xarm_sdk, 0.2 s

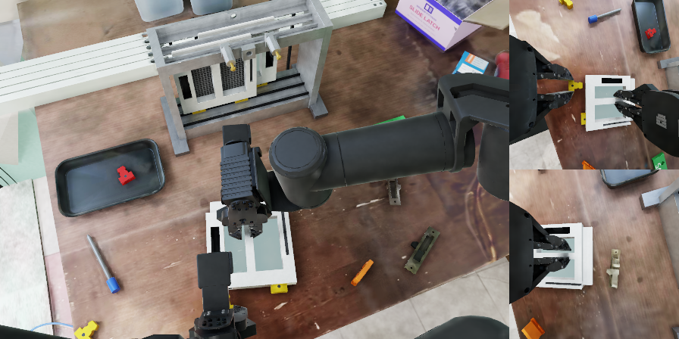R 394 -23 21, -1 0 -100, -26 -96 0, 16. L 258 66 36, 34 -9 -94, -25 -97 1, 29. Camera 155 50 783, 42 -15 -89, -34 -94 0
right.set_servo_cartesian([393.7, -23.1, 21.4, 179.9, 0.7, -15.2])
right.set_gripper_position(127)
left.set_servo_cartesian([258.1, 66.5, 36.4, 179.7, -20.4, -14.6])
left.set_gripper_position(230)

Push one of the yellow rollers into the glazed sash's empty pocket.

right.set_servo_cartesian([393.9, -23.1, 21.3, 179.8, 0.6, -15.3])
right.set_gripper_position(0)
left.set_servo_cartesian([258.6, 65.7, 28.6, 179.7, -20.4, -14.6])
left.set_gripper_position(0)
